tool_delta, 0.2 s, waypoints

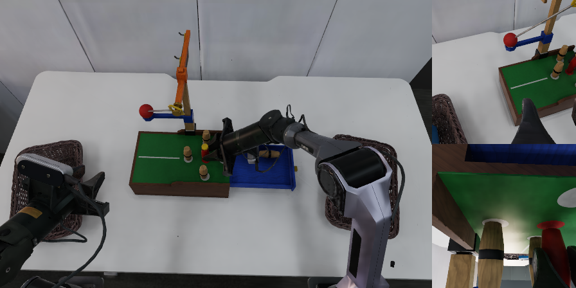R -16 766 388, -73 68 3, -1 3 -100, 22. L -249 564 237, 26 53 81, 95 0 -31, 37. Camera 884, 1 88 48, 100 -1 0

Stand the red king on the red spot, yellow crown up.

R504500502501500500478 L500500500500500500501
